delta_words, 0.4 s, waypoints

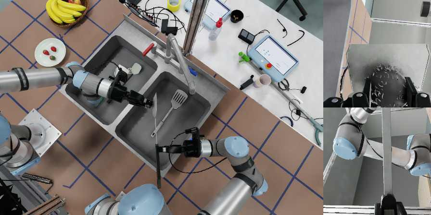R -16 685 -55, -98 -19 0, -19 98 -4, 20. L -58 684 138, 93 16 -32, 19 -98 4, 40. Camera 976, -1 98 18, 100 1 0

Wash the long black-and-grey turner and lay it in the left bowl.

R right 0 tipaway 0 close 20 L right 4 down 3 away 36 cw 1 close 40
